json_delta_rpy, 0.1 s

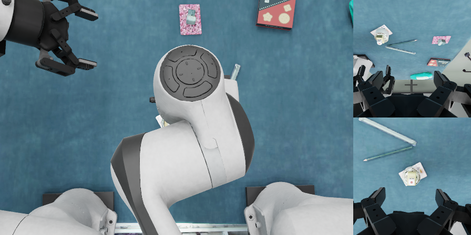R 223 3 173, 0 -1 -100, -100 3 0, 85. L 353 165 267, -1 -71 -70, 100 -2 0, 85. Camera 122 37 869, 14 -4 -99, -3 -100 4

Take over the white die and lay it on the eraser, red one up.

{"done": true}
